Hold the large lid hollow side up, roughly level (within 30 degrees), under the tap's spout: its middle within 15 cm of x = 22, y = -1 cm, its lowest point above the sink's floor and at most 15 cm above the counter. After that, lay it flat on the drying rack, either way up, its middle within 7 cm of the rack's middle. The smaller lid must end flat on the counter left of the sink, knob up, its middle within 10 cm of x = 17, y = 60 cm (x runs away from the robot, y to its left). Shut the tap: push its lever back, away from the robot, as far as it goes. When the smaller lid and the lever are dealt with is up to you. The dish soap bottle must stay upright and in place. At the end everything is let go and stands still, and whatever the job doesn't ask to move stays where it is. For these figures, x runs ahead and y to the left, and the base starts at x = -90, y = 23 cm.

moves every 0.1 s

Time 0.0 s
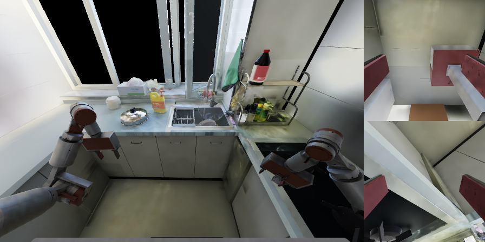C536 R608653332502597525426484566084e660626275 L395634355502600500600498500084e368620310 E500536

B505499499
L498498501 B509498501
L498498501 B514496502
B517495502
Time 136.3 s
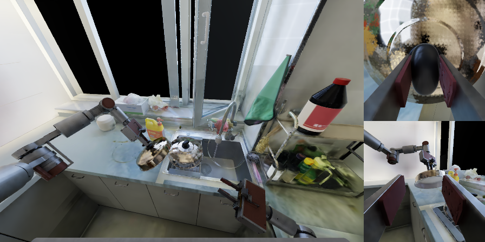C534 R534624314415478547548501587042e670626240 L444628379556581483515470406026e356582327 E500536

L491506507501500505490e507501504
L490506507501500506490e508502503
L490506508502500506490
L491507508502500506490
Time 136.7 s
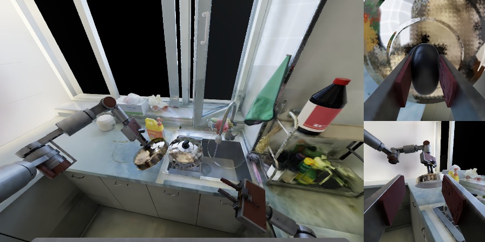C534 R534624314415478547548501587042e670626240 L439631382548586484517473405026e358582328 E500536

L491507507502500506490
L490506507502500506490
L490506508502501506490e508502503
L490506508502501506490e509504503
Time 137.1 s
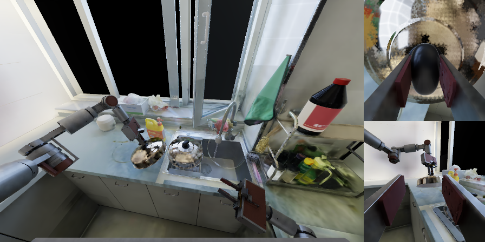C534 R534624314415478547548501587042e670626240 L435634387539591488519479404026e360580330 E500536

L491506507501500506490
L491506507501500506490
L490506508502500506490
L490506508502500506490
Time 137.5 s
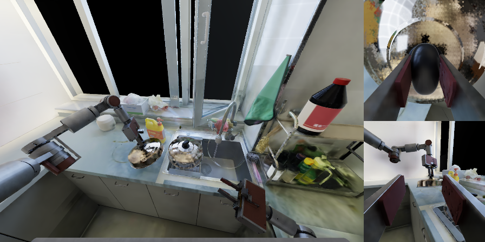C534 R534624314415478547548501587042e670626240 L431637389532594489521482404026e362579331 E500536

L490506507502500505490e507503502
L491506507502500505490e507505502
L490507507502500506490
L490506508502500506490
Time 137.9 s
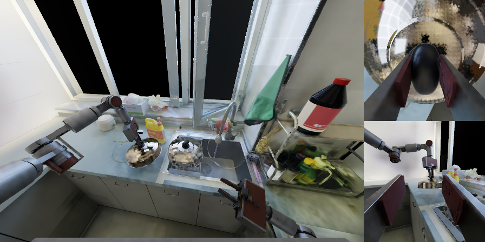C534 R534624314415478547548501587042e670626240 L426641393523597492522487403026e365580331 E500536

L490506508501500506490
L491506507501500506490
L491507507502501506490e508505502
L490507508502501506490e508507502
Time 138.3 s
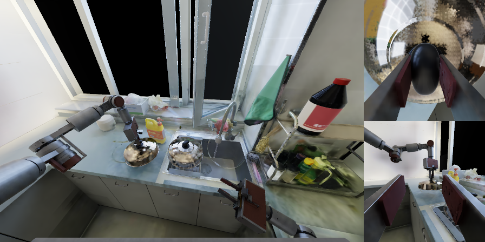C534 R534624314415478547548501587042e670626240 L422643396514599495522492403026e368579332 E500536

L490507507501500506490
L491507507502500505490
L492506506502500504490
L493507505501500504490
